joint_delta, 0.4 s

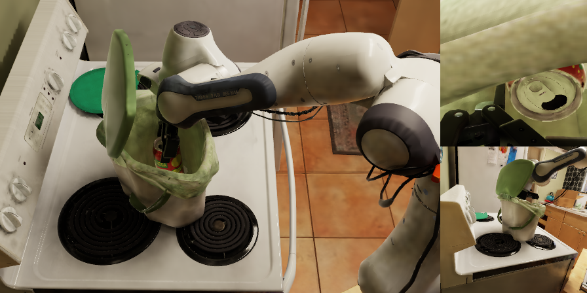R joints -4 6 31 -117 9 133 -54, 537 300 111, 6 22 -97, -96 27 0, 76. Camera -252 527 1054, 59 -28 -76, -43 -90 0

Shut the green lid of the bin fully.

R488444497551524398493501
